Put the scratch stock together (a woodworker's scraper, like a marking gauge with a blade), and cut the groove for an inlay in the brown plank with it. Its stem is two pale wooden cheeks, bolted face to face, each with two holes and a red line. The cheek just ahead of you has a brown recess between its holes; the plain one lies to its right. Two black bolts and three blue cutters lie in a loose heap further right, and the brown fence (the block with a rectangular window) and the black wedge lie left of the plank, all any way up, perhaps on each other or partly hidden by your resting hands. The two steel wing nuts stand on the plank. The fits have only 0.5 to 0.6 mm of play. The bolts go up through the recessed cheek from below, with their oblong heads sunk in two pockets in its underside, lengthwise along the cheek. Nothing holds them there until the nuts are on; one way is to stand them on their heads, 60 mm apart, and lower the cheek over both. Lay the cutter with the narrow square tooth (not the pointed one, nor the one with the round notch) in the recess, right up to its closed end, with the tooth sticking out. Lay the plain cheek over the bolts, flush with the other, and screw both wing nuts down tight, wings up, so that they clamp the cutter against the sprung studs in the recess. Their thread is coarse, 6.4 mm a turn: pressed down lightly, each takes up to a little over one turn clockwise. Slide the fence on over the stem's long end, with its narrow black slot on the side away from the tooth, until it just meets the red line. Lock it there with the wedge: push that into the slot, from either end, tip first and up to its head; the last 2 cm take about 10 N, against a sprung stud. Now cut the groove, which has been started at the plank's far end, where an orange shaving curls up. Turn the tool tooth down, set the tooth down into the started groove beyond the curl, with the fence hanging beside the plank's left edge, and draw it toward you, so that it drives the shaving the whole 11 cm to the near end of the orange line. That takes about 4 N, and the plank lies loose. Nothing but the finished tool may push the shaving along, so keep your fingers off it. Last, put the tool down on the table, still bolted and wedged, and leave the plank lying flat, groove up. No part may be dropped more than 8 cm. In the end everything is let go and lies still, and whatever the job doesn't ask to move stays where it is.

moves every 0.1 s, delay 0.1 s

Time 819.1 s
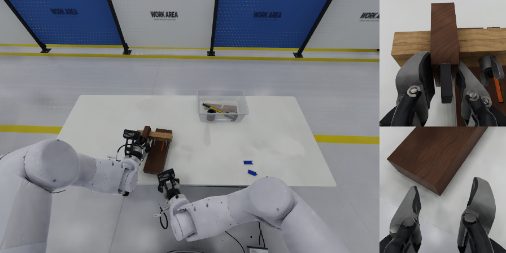C556 R466689311454537581589516543053e552612266 L442677355515535593599499484024e422579277

R496508504 L503501525
R497507504 L503504520
R496507505 L503506520e501514499
R496507504 L503505520500501500490e500515498
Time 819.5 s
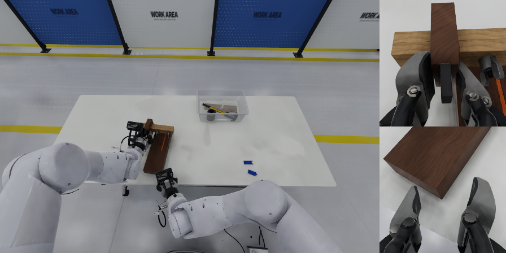C556 R464693313454537581589516543053e549614265 L444678366516533593599500483024e424583278

R497506504 L500504516
R499504502 L498503509
R499503503e503505497 L501506503
R498503504e503506497 L502510500
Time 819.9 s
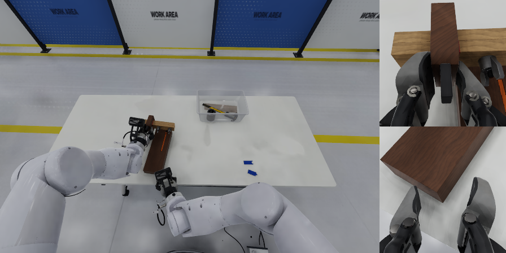C556 R462694314454537581589516543053e547615264 L444678371516533593598500483024e425587277

R501503505 L501509499
R502501503 L501507499
R501501501 L501506500
L502507500
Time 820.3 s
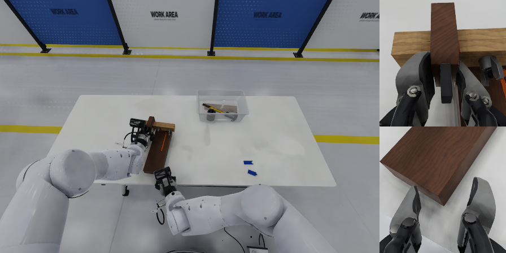C556 R462695315454537581589516543053e548616263 L444681371517533593598500483024e425590277

L502506500
L502505499
L502505499
L501505499
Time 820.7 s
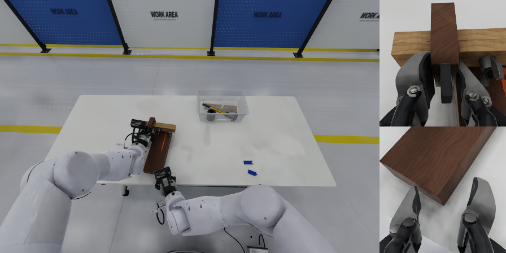C556 R462695315454537581589516543053e548617263 L445683371517533593598500482024e426591277

Re505504499 L500504499
Re505504499 L500503499
R502501501
hold
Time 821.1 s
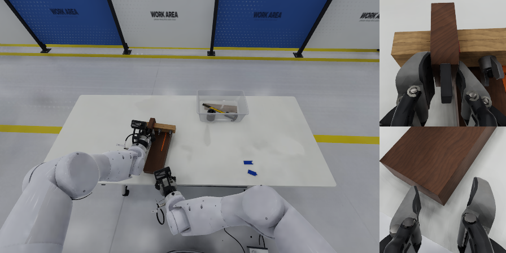C556 R462695315455538581589516543053e548617262 L445684371517533593598500483024e426592277

hold
hold
hold
hold
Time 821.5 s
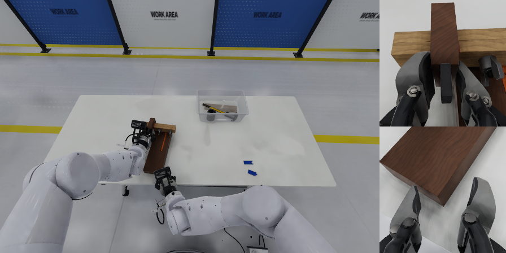C556 R462695315454537581589516543053e548617262 L445684371516533593598500483024e426592277

hold
hold
L500501496
L499501492
L499503490
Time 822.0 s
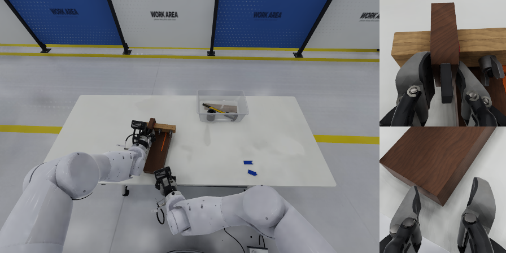C556 R462695315454537581589516543053e549618262 L445684370516533593599499483024e426592277

L497504491
L497504488
L497504484
L496504481
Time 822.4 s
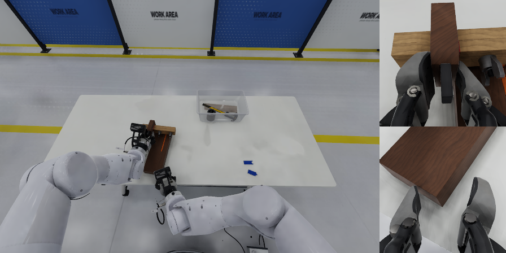C556 R462695315454537581589516543053e549618262 L445684366516532593599499483024e425591277

L496504480
L496503479
L496503479e487495497
L496503479e486496497
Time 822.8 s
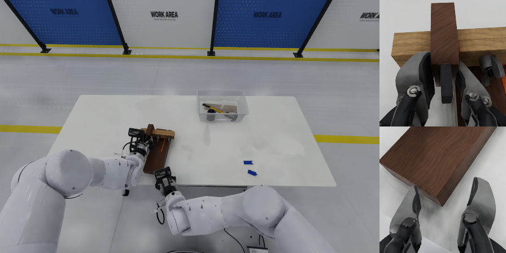C556 R462695315454537581589516543053e549618262 L444684360517532593598500483024e422589276

L496504479
L496503479
L496503479
L496503479
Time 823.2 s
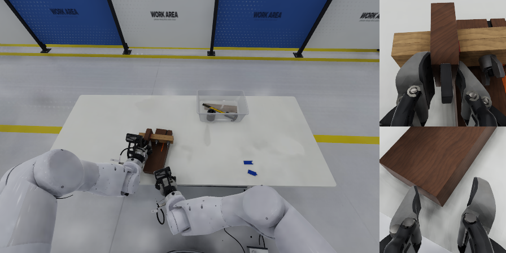C556 R462695315454537581589516543053e549618262 L443684353516532593599499483024e419587276

L496503479
L496503479
L497503480
L497503486e490500496
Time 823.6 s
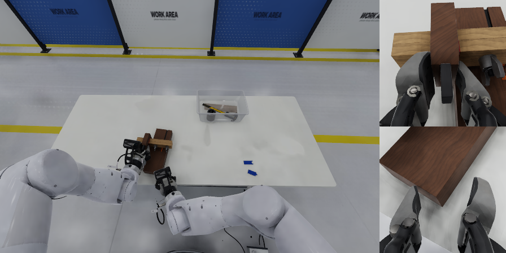C556 R462695315454537581589516543054e549618262 L442684346516532593599499483024e416587275

L498503488e490500496
L497503488
L498503489
L498503490
